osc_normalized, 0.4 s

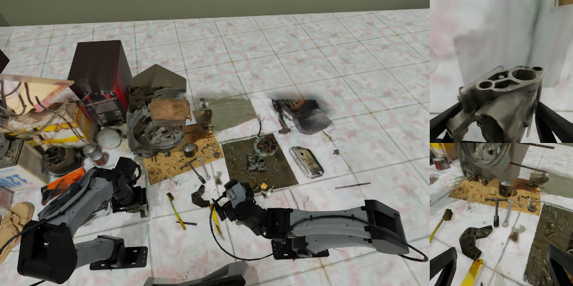R 170 -67 144, 76 51 -40, 58 -81 7, 97. L 177 284 51, 1 -2 -100, 21 -98 2, 77. Camera -151 -30 929, 57 -1 -82, -5 -100 -2

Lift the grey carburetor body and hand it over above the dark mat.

[-0.002, 0.002, 0.000, 0.001, 0.001, 0.005, -1.00, 0.039, -0.232, 0.070, 0.000, -0.009, -0.043, 0.67]
